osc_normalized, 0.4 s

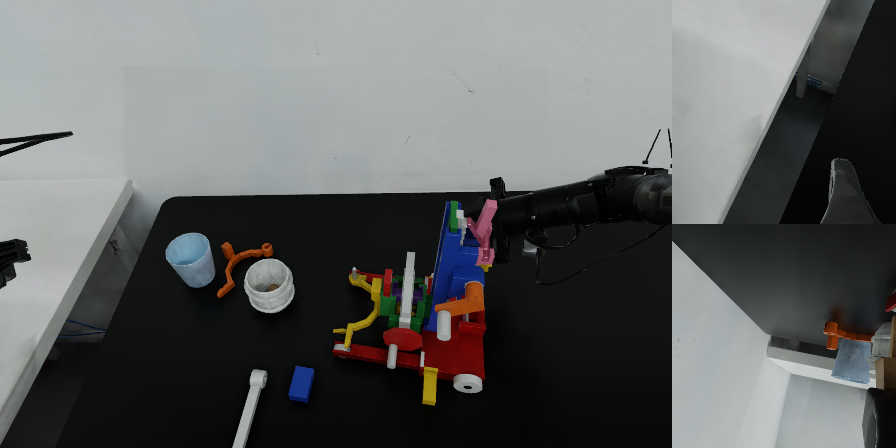R 473 -149 127, 25 83 -50, -96 16 -21, 13. L 284 412 292, 56 24 -79, 38 -93 -1, 37. Camera 20 25 635, 68 3 -73, -1 -100 -4

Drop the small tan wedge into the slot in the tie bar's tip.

[-0.083, 0.051, -0.120, 0.066, 0.173, -0.026, 1.00, 0.000, 0.000, 0.000, 0.000, 0.000, 0.000, 0.28]
